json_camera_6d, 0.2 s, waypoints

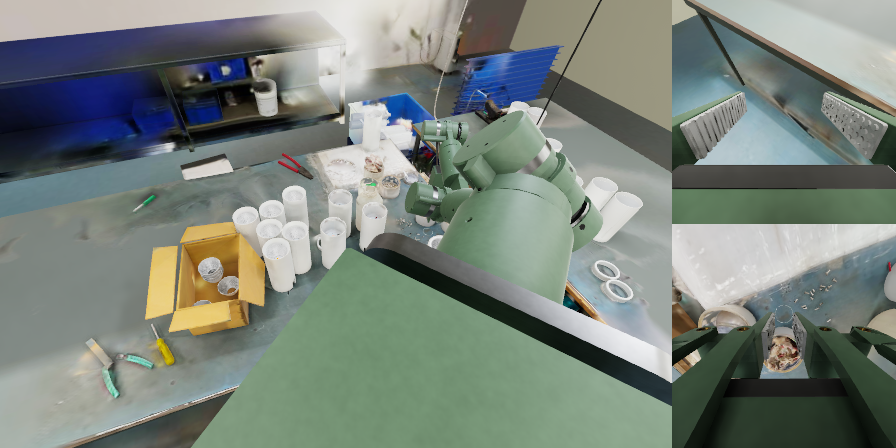R 346 -23 1137, 0 67 74, -100 -1 0, 23. L -691 625 511, -61 17 77, 53 -63 56, 85. Base. Head -58 48. Camera 904, 0 -67 -74
{"right": {"position": [0.346, -0.023, 1.137], "rotation": [-0.007, 0.744, -0.668, -1.000, -0.006, 0.004], "gripper": 0.023}, "left": {"position": [-0.691, 0.625, 0.511], "rotation": [-0.588, -0.754, -0.293, 0.533, -0.633, 0.561], "gripper": 0.085}, "base": [0.000, 0.000, 0.000], "head": [-1.011, 0.837]}

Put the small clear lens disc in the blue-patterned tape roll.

{"right": {"position": [0.346, 0.000, 1.159], "rotation": [-0.006, 0.741, -0.671, -1.000, -0.006, 0.002], "gripper": 0.024}, "left": {"position": [-0.691, 0.625, 0.511], "rotation": [-0.588, -0.754, -0.293, 0.533, -0.634, 0.561], "gripper": 0.085}, "base": [0.000, 0.000, 0.000], "head": [-1.009, 0.836]}
